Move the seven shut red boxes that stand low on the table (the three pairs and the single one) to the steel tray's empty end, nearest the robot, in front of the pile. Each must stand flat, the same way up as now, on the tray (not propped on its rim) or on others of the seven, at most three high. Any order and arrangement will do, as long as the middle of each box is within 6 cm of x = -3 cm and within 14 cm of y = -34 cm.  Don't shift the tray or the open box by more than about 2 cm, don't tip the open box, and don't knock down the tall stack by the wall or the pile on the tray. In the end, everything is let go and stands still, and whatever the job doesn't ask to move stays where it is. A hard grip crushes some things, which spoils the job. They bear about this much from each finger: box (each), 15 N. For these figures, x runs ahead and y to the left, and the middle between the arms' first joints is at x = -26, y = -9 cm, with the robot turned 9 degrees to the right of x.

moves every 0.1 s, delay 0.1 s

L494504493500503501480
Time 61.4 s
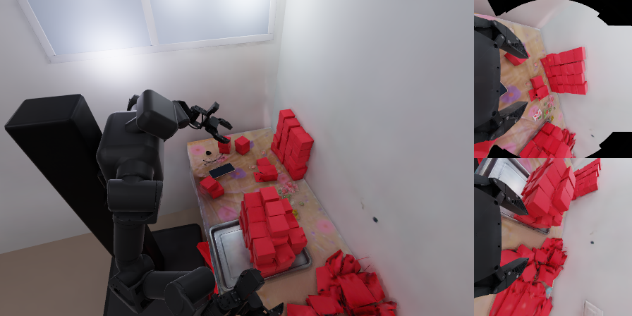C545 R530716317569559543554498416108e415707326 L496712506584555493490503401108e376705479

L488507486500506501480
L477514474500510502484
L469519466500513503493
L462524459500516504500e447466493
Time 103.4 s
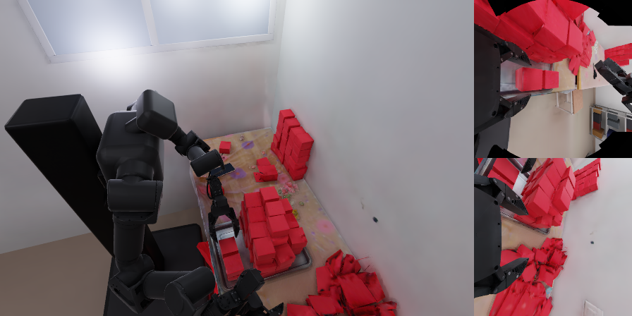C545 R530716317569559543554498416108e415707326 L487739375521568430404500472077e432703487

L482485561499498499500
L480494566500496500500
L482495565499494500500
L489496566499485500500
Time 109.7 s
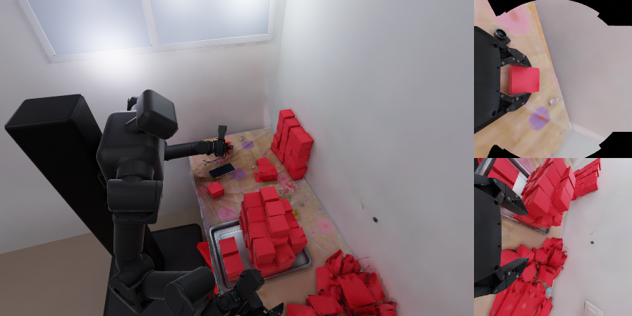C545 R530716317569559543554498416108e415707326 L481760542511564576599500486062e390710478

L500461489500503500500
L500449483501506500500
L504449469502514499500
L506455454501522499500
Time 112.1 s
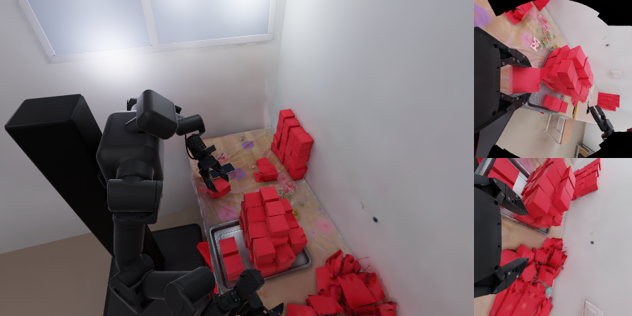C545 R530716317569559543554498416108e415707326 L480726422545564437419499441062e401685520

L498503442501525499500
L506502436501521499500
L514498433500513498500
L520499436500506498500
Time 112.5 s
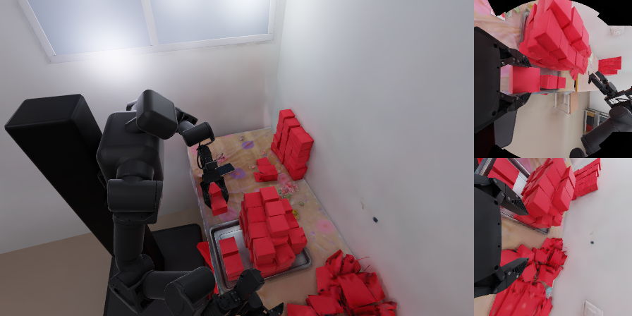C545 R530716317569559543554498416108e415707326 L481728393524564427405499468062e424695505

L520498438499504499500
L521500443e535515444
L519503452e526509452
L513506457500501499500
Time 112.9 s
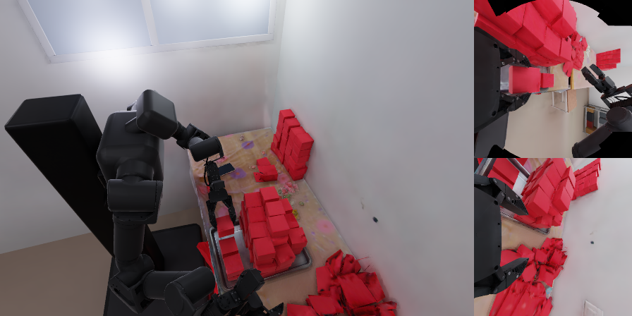C545 R530716317569559543554498416108e415707326 L487728372522564426404499471062e437701488

L512514473
L508519483
L505518493
L504513497
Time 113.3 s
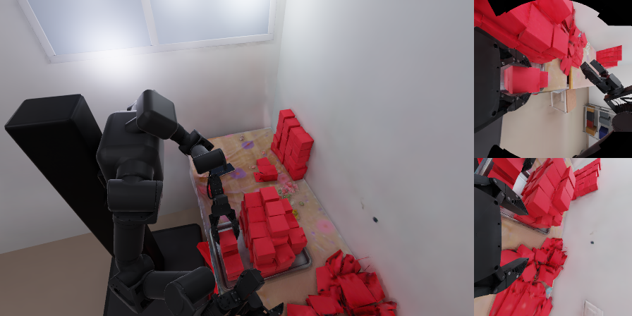C545 R530716317569559543554498416108e415707326 L490735363522564426404500472062e441702480

L504506500
L502502501
L502499501
L502499501
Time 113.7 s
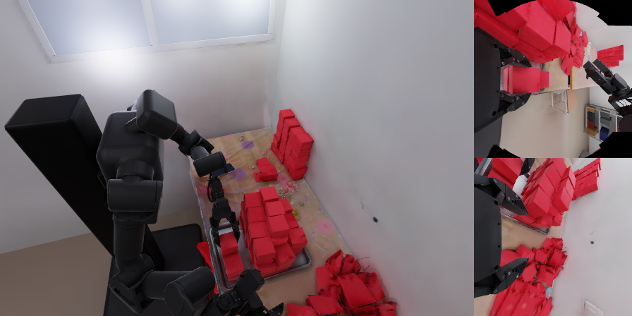C545 R530716317569559543554498416108e415707326 L490737363522564426404500472062e441702480

L502499501
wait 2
L501499501500500500516
L500499501500500500516
L498492508500500500512
L495485515500501500505
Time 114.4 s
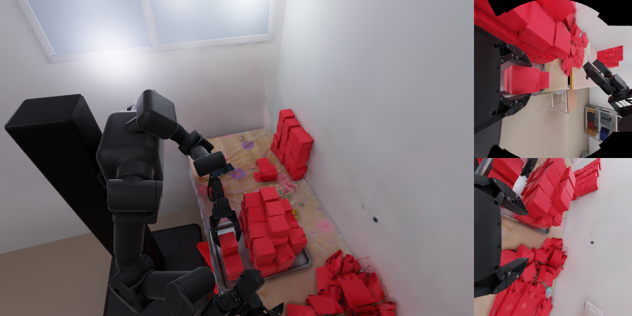C545 R530716317569559543554498416108e415707326 L490736364522564426404500472076e440702482

L491477531501500500500
L487472543
L485480555501498500500
L481492563502498501500
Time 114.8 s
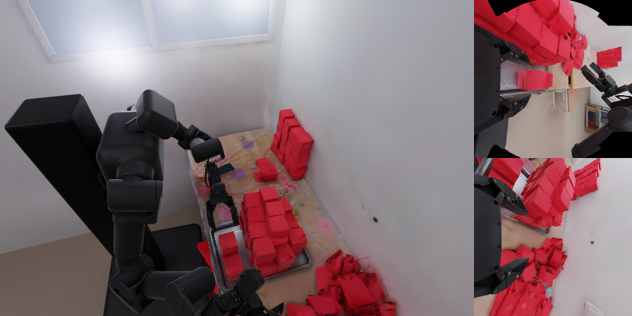C545 R530716317569559543554498416108e415707326 L485726385523565428404500470077e433698497

L479501567503497502500
L480502566503496501500
L482507564504486502500
L485511563504477502500
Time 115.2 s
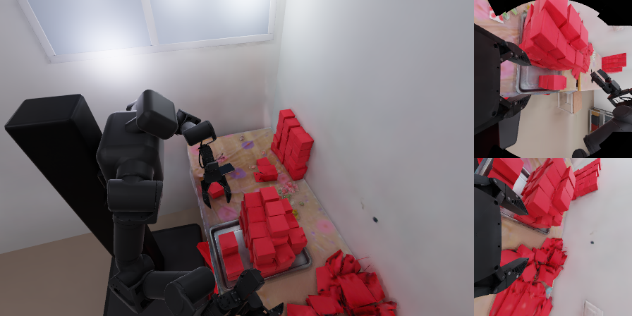C545 R530716317569559543554498416108e415707326 L479727409530569434408501460077e417693512

L488514549503473503500e438500504
L492515538503470504500e447512484
L494514528502469505500
L495514524501469505500
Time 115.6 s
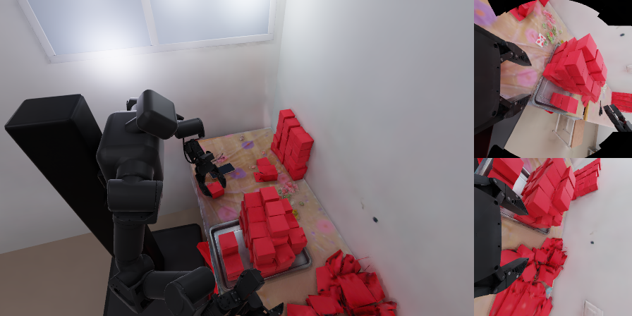C545 R530716317569559543554498416108e415707326 L478733428552574456434502425077e394695508

L493513520500469505500e455521446
L490514519500469505500e458513446
L489515519500469506500
L486514516499469507500
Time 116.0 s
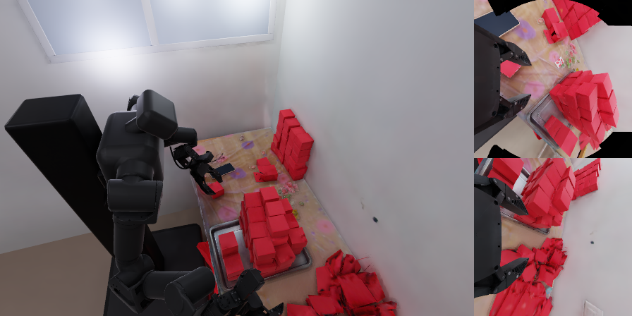C545 R530716317569559543554498416108e415707326 L476738439562578489480502402077e376702484

L485514516499469507500e470495456
L485514516498469506500e475491468
L483515513497471506500
L482513512497471506500
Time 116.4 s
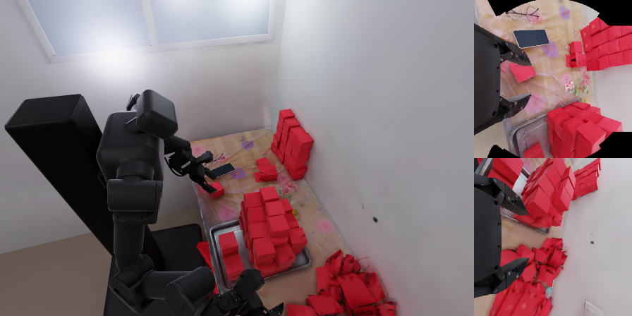C545 R530716317569559543554498416108e415707326 L471742447555582516526501404077e366701467

L485511509497476506500
L487510506497481505500e495496486
L491507506498486503500e498498501
L494506502499492502500
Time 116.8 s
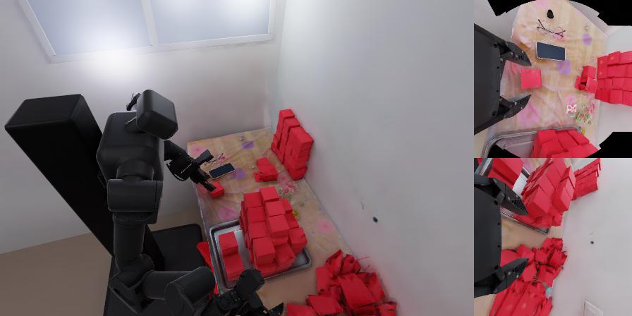C545 R530716317569559543554498416108e415707326 L467745451546585526549500413077e362699458

L497503500499496501500
L498502498
L499501499
hold
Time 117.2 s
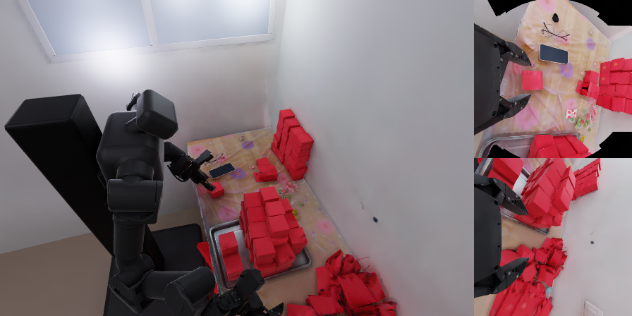C545 R530716317569559543554498416108e415707326 L466746451544586527552500415079e362699458

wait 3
L504512502500499500510
L508522504500498500510
L512527507500499500508
L514528508e513509521
L512522509e513509524
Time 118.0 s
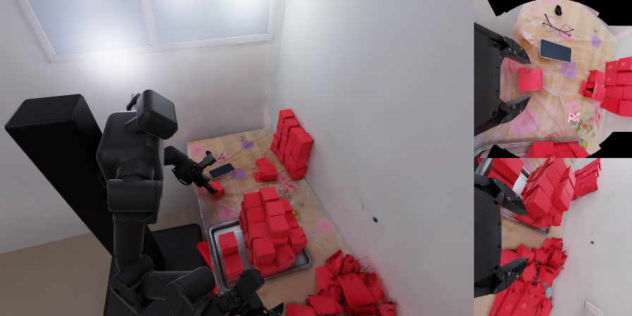C545 R530716317569559543554498416108e415707326 L470756453543586527554499416088e364701460

L509516506
L506507501
L503502500
L502499500
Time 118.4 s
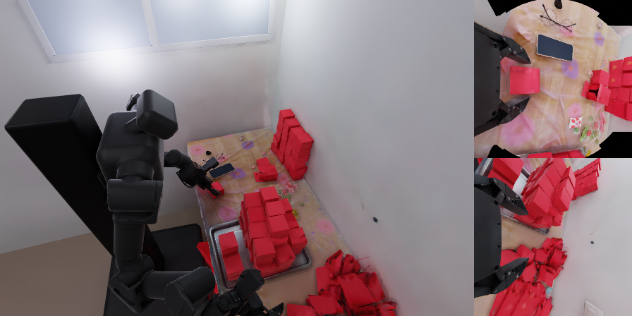C545 R530716317569559543554498416108e415707326 L472760454543586528554500416088e367702465

L502499500
L502499500
L502499500
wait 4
L500500500500500500473
L500500500500500500473
L500500500500500500479
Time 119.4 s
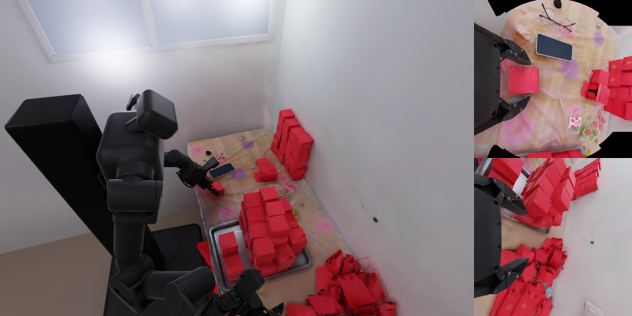C545 R530716317569559543554498416108e415707326 L472760454544586528553500415068e367702465

L500500500500500500492
hold
hold
hold
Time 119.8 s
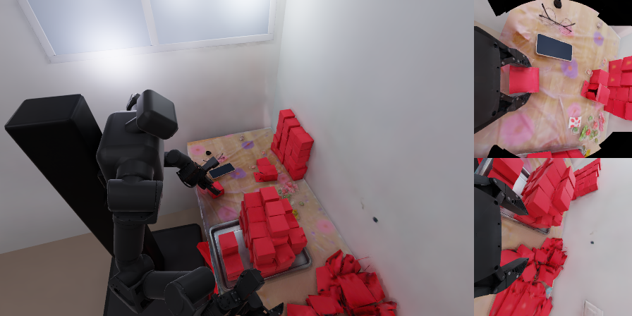C545 R530716317569559543554498416108e415707326 L472760454544586528553500416062e367702465

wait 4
L496491497500500500495
L492482494500501500495
L491479485500510500494
L492479479500518500507
L497485479501525500500e508501532
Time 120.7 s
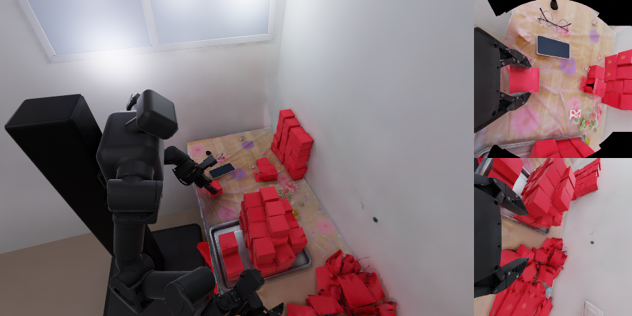C545 R530716317569559543554498416108e415707326 L469753449547586521541500409060e367702470

L503491480501529500500e517504536
L507494482501530499500
L509495483501529499500
L508496483501529499500
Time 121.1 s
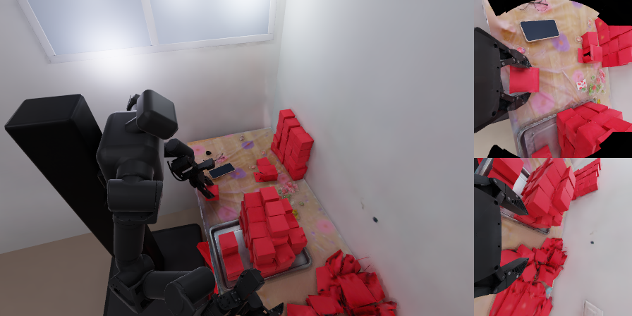C545 R530716317569559543554498416108e415707326 L469750439551586498498499400060e375703483

L509497483501529498500
L509498480501530499500
L509499478501530499500e555496538
L511498477501530499500e560491538
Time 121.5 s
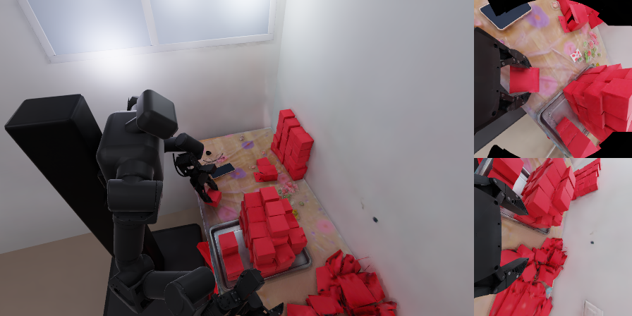C545 R530716317569559543554498416108e415707326 L472750429546585476456498410060e393704495

L510499476502531499500
L512498471501530498500
L512498468501530498500
L513499461501530499500e577476508
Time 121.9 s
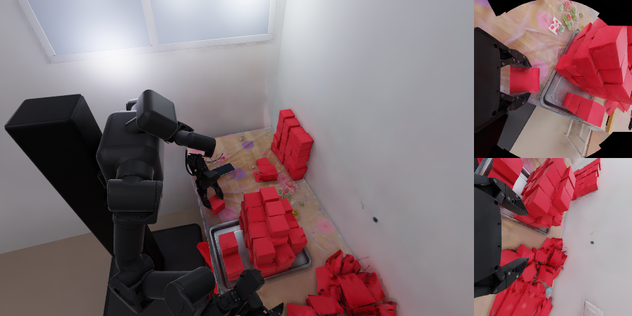C545 R530716317569559543554498416108e415707326 L475750416531585458421498439060e419699503

L517500455502530499500e582470498
L519502451502523498500
L520502449501516498500
L514506453500509500500
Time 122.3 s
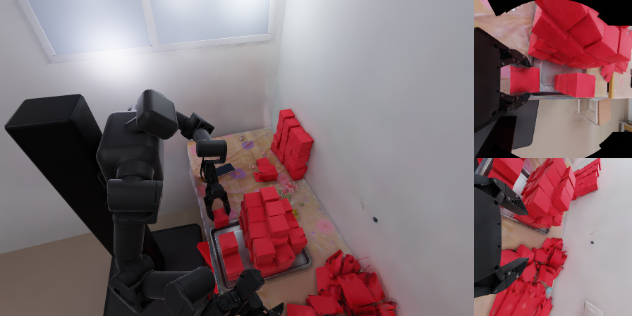C545 R530716317569559543554498416108e415707326 L481750396516585450405499469060e443692498

L514510461501503499500
L507517473
L504521482e510497488
L501519493e508495497
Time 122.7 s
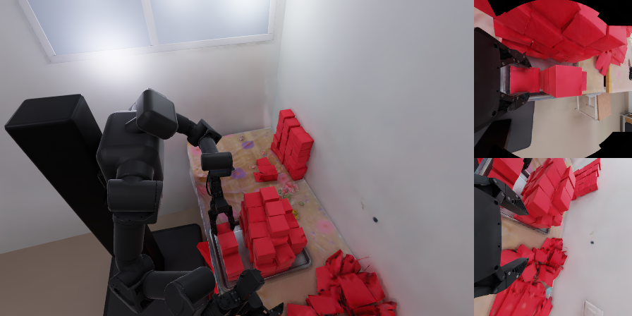C545 R530716317569559543554498416108e415707326 L484756383515585450404500471060e452692487

L502514498
L501507499
L499502499
hold
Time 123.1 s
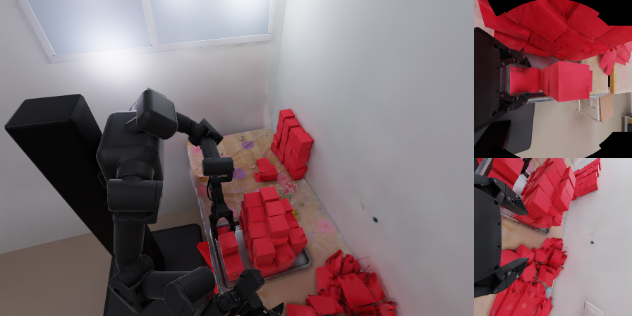C545 R530716317569559543554498416108e415707326 L485759383515586451404500471060e453691486

hold
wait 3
L500500500500501500518
L500500500500501500518
L499493508500500500513
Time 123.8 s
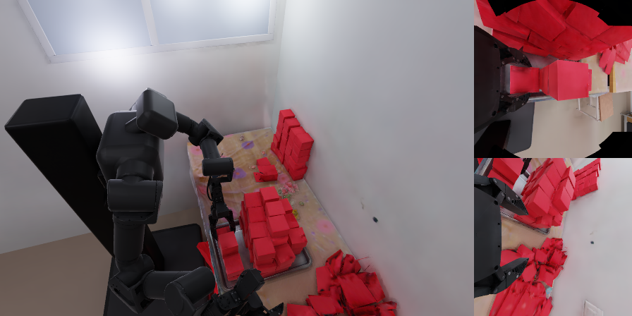C545 R530716317569559543554498416108e415707326 L485759383515586450404500472073e453691488

L496486515500500500505
L494474528
L490464536
L491458545500498499500
